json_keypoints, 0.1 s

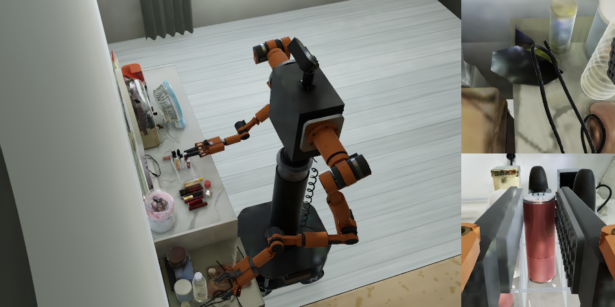R 422 -360 75, 100 9 -2, 9 -99 -6, 18. L 464 401 64, 73 3 -68, 1 -100 -3, 72. Base. Camera 650 1169 1839, -19 -63 -76, -96 29 0
{"right": {"points": [302.9, -371.2, 77.3, 420.7, -341.5, 76.5, 424.1, -379.3, 74.3]}, "left": {"points": [376.4, 397.1, 145.7, 464.5, 354.6, 62.3, 463.5, 446.6, 65.2]}, "base": [0.0, 0.0, 0.000]}

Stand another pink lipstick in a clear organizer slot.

{"right": {"points": [302.6, -371.5, 72.9, 421.0, -347.9, 71.7, 423.3, -373.6, 70.1]}, "left": {"points": [376.6, 396.8, 145.8, 464.7, 354.5, 62.3, 463.6, 446.5, 65.3]}}
